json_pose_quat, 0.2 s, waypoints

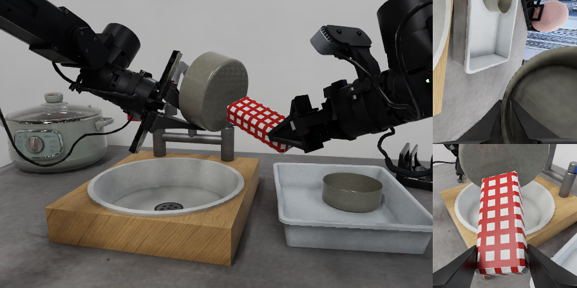R 249 -85 205, 53 75 -40, 81 -58 -1, 46. L 326 47 195, 12 -90 -42, 17 -40 90, 7. Camera -215 -75 311, 95 17 -26, 18 -98 0
{"right": {"position": [0.249, -0.085, 0.205], "rotation": [0.254, -0.747, -0.379, -0.483], "gripper": 0.046}, "left": {"position": [0.326, 0.047, 0.195], "rotation": [0.536, 0.838, 0.104, 0.004], "gripper": 0.007}}

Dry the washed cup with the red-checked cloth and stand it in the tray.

{"right": {"position": [0.249, -0.086, 0.207], "rotation": [0.256, -0.739, -0.383, -0.491], "gripper": 0.000}, "left": {"position": [0.328, 0.048, 0.196], "rotation": [0.535, 0.838, 0.105, 0.009], "gripper": 0.000}}
